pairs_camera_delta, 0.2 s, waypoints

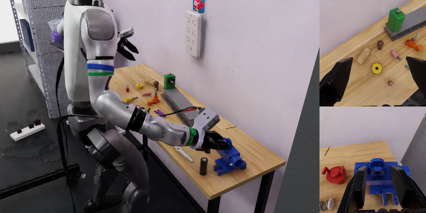R 185 102 838, 89 16 44, 33 46 -83, 35. L -111 -230 1288, 78 58 26, -11 52 -85, 80. Camera 585, 0 -88 -48

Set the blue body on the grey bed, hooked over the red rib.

R: position x=+9 y=+5 z=+6 rotation rx=+0.0 ry=-0.4 rz=+0.1 grip=+1
